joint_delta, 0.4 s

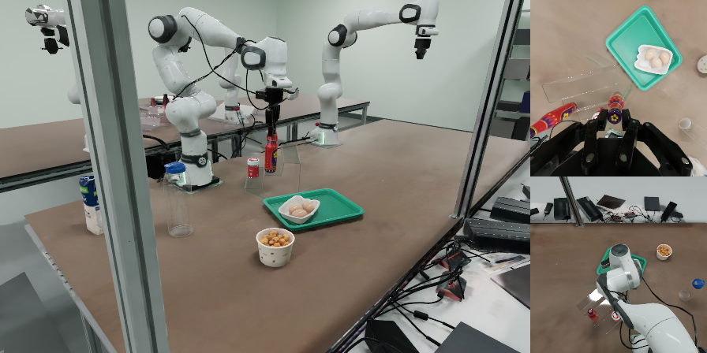R joints 12 -34 17 -149 9 114 -6, 310 181 273, -2 -2 -100, 48 -88 1, 28. Camera 1285 -834 614, -66 66 -36, 71 71 1

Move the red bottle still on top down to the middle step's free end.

R509489499478514527489473
